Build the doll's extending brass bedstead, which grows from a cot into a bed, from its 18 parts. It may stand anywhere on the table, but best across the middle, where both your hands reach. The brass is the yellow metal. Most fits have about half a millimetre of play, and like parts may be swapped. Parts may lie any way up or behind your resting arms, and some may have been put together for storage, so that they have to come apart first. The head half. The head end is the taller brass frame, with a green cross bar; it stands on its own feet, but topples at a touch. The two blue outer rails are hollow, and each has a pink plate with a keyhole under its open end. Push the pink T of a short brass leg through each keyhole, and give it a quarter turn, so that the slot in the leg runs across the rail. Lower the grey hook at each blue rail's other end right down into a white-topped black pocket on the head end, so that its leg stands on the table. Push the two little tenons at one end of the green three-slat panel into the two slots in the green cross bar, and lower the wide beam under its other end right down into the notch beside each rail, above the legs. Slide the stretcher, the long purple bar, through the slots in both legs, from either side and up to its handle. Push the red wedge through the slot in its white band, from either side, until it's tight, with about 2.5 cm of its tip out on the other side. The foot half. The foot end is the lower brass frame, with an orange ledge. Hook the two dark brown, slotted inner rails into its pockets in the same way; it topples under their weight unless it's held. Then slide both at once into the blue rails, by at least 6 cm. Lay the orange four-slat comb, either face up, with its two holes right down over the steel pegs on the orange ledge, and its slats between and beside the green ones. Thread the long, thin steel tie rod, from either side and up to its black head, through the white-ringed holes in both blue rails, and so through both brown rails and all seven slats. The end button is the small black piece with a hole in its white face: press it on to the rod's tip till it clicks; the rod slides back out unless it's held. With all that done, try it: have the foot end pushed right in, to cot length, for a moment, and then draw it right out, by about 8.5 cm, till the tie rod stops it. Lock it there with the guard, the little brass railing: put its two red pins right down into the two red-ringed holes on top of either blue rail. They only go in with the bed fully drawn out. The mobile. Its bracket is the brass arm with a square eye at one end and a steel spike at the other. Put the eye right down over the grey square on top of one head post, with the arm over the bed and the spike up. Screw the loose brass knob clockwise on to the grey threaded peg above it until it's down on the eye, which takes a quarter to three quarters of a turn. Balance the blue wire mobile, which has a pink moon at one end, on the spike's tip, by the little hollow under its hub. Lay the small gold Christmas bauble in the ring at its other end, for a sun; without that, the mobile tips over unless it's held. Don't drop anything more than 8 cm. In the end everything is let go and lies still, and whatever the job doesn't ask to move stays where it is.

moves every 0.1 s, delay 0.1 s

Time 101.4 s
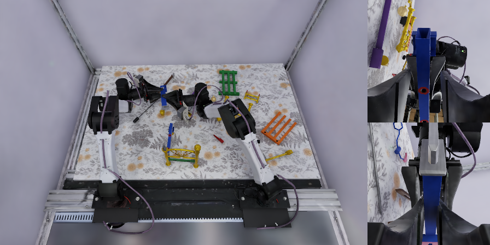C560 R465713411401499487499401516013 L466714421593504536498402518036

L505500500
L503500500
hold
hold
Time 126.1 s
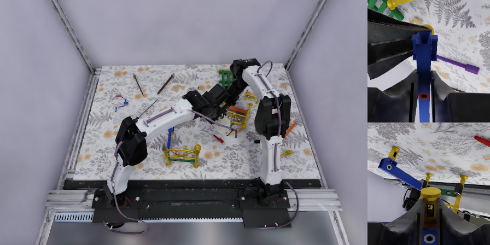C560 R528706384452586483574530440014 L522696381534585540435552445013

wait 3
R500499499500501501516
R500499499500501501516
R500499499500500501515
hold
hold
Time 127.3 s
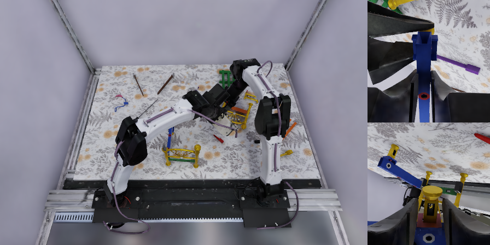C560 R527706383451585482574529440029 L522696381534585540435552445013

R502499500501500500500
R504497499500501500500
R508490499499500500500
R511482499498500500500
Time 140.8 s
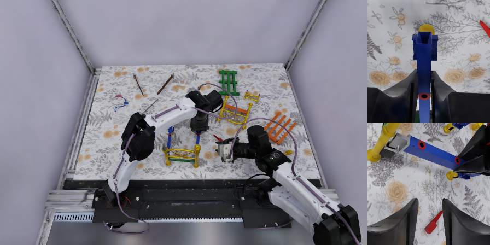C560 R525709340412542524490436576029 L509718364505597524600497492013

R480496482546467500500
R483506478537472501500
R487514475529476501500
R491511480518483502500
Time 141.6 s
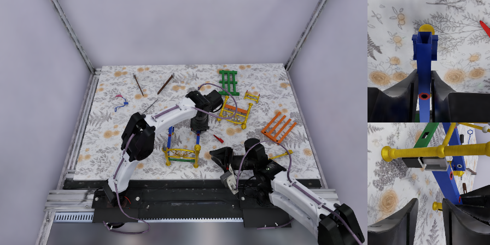C560 R520714334408537511469412535029 L509718364505597524600497492013

R496496495501496502500
R496497495500496502500
R497497494500496502500
R497498495500496502500
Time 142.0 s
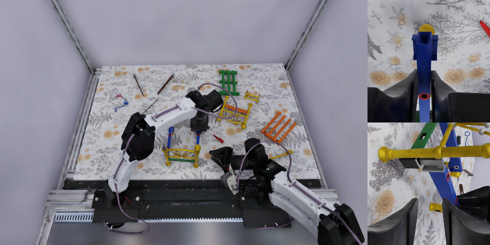C560 R520714334407535510470411534029 L509718364505597524600497492013

R498499496
R499500498
hold
hold
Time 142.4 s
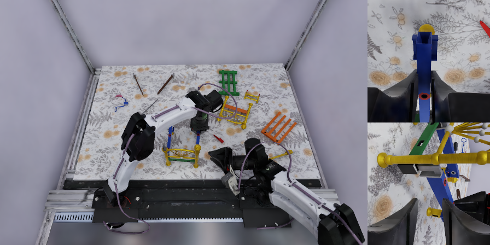C560 R519713332406534508470410533029 L509718364505597524600497492013

hold
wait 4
L499501500
L499503500
L500504500
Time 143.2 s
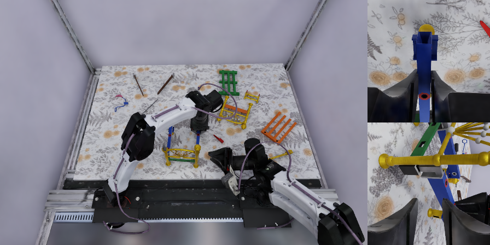C560 R519713332406534507470410533029 L509718364504597524600498492013

L500504500
L501504501
L500504501
L500502501
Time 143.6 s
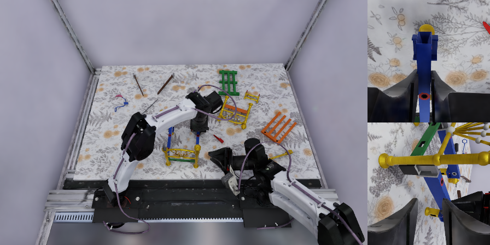C560 R519713332406534507470410533029 L509720364504597524600498492013

hold
hold
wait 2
L500500501
L500502500
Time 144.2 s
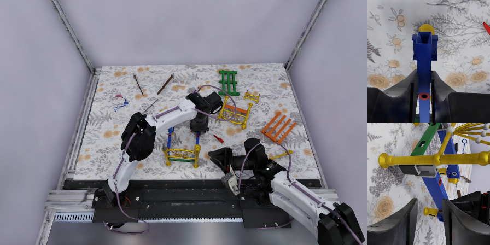C560 R519713332406534507470410533029 L509720364505597524600497492013

L500505500
L500508500
L501508501
L501509501
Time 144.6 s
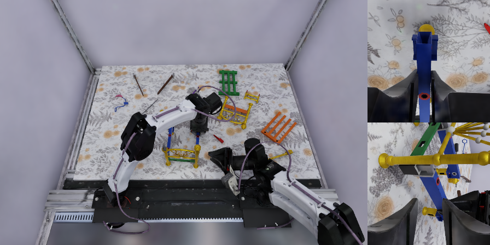C560 R519713332406534507470410533029 L509722364505597524600497492013

L501509501
L501508500
L501506500
L501504501
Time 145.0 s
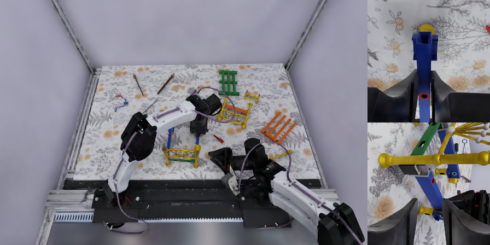C560 R519713332406534507470410533029 L509723364505597524600497492013

L501503500
L501503500
L501503500
L501503500
L500503500
L500503500
L500503500
L501503500
L500502500
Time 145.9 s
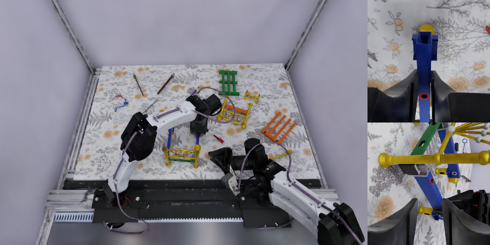C560 R519713332406534507470410533029 L509723364505597524600497492013

L500502500
L500502500
L500502500
L500502500
L500502500
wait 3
R501498499495502499540
R502495499490503498540 L500501500
R507471514486510502540 L500500500
R511443531485517507518
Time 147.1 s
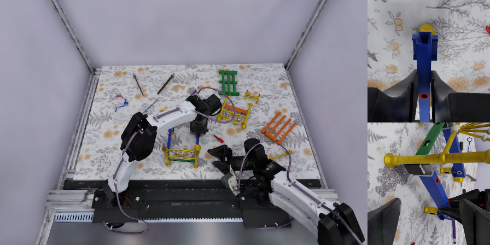C560 R521713333407537509470415543075 L509724364505597524600497492013

R520429550484526512514 L500500500500500500516
R528434556481531514505 L500500500500500500516
R535456553475532515500 L499500500500500500515
R538470551471533515500 L497500498
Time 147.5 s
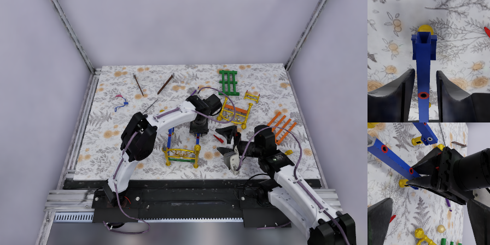C560 R529697349410530532494418557084 L509723364506597525600496492027

R539475551470533516500 L494495494498500502500
R540473553472534517500 L492489491497499503500
R541473556474536517500 L494480491498500502500
R542475557475537517500 L497472492500500501500
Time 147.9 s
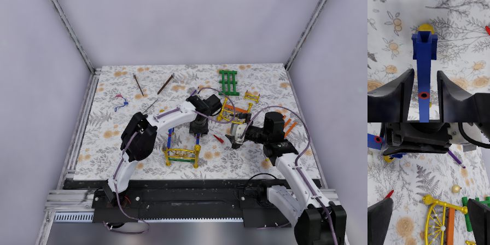C560 R543696365423534554531446578084 L508723363503597523600499491027

R542476560477538517500 L501471496
R543476563479539517500 L502473499502499497500
R543480567479540517500 L500479500
R543483569480541516500 L498481501
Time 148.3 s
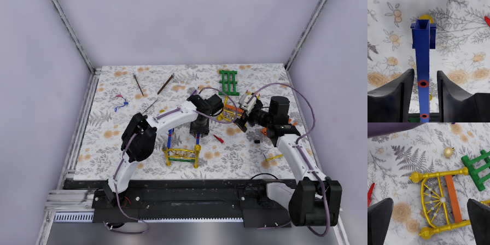C560 R553695380438541567561470574084 L509721362504597523600499490027

R538488572480542515500 L498481501
R534493572480543514500 L498481501
R529504574481544513500 L499482501
R525513574481546511500 L501484502
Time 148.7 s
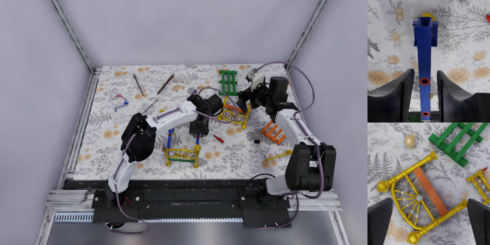C560 R563697401462552576587493548084 L508719361504597523600498491027

R513523574483544507500 L501489501
R503530574485543504500 L501497501
R490535569490538500500 L499504500
R481539563494533497500 L499505500
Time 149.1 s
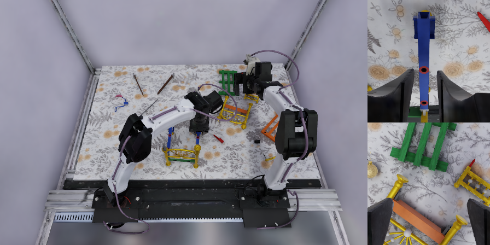C560 R562711423487567573599503514084 L509715362506597525600496492027

R478538544497524496500 L500505500
R479534530499516496500 L500505500
R490514517501510498500 L500505500
R499494515504507499500 L500505500
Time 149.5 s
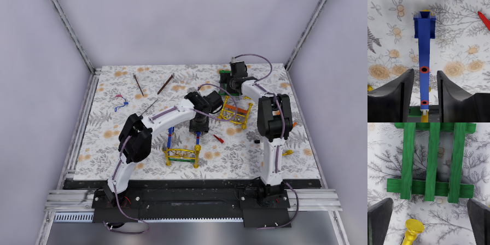C560 R552731430501575566600499499084 L509715362506597525600496492027

R503479516507506500500 L500505500
R504474516508505500500 L500505500
R503476515507504500500 L500505500
R503477514507503500500 L500504500
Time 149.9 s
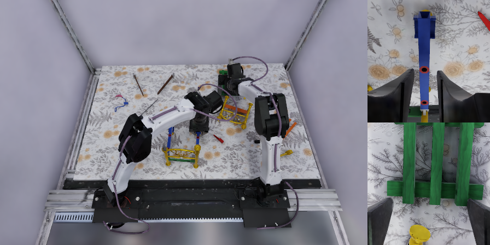C560 R552729432503574567600499497084 L509715362506597525600496492027

R502480512506502500500 L500504500
R502487507504501500500 L500504500
R502493503 L500504500
R501494503 L500504500
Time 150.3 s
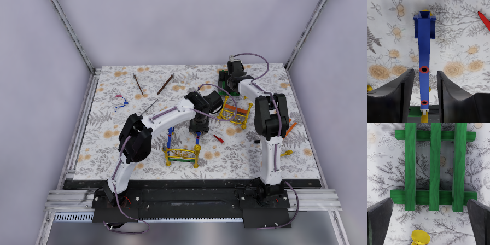C560 R553727434504572569600498495084 L509715362506597525600496492027

R501494502 L500504500
R500494502 L500504500
R500494502 L500503500
R500494502
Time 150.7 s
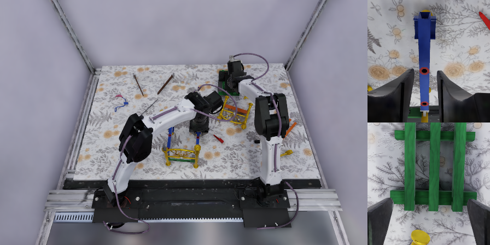C560 R553726434504572570600498495084 L509716362505597524600496492027

R500495502
R500495501
R500496501
R499496500
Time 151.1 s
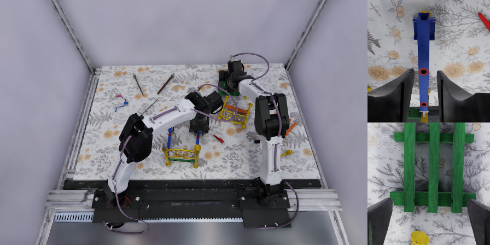C560 R553726434505571570600499495084 L509716362506597525600496492027

R499496500
R499497500
R499497500
R499497500
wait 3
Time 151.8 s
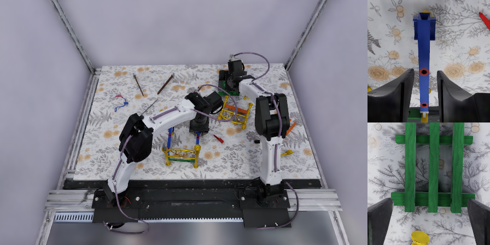C560 R553725434504571571600499495084 L509716362506597524600496492027

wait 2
R502503502
R503504505500501500500
R504507508
R505511511
R505517510
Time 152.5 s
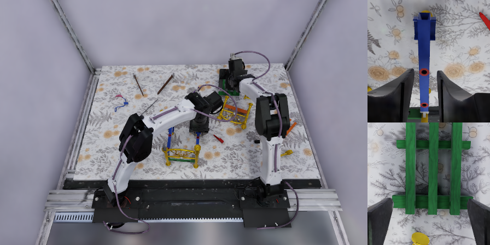C560 R553722436504569573600499494084 L509716362505597524600496492027

R505524508497501499500
R504532506495500499500
R503537504494500499500
R503538503494500499500
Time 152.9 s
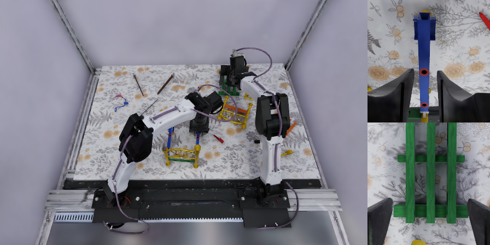C560 R554721439505567574600500493084 L509716362505597524600496492027

R503537504494500499500
R502532503495500499500
R502530502495500499500
R502530499495500499500
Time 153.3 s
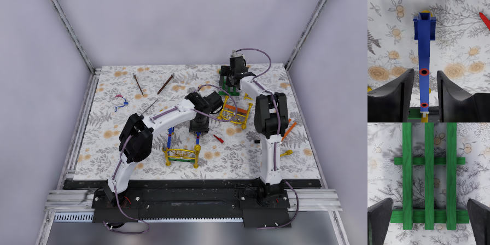C560 R555723441505567574600500493084 L509716362505597524600496492027

R501529499495500499500
R501529499495500499500
R501529499495500499500
R501527498495500499500
R502520498496500499500
